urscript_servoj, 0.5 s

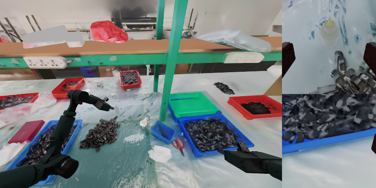R joints 109 -73 62 146 -2 -110 -148, 416 -425 137, 65 -1 -76, -2 -100 0, 86. L joints -135 -99 104 -92 -13 90 17, 731 254 126, 49 -38 -79, -61 -79 0, 62. Base. Camera 207 -1 645, 79 2 -61, 2 -100 -1
servoj([1.9065, -1.2660, 1.0814, 2.5487, -0.0420, -1.9197, -2.5744]) # right
rq_move(0) # right
servoj([-2.3478, -1.7333, 1.8129, -1.6126, -0.2198, 1.5752, 0.2923]) # left
rq_move(70) # left
set_base([0.000, 0.000, 0.0000])

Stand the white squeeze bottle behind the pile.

halt
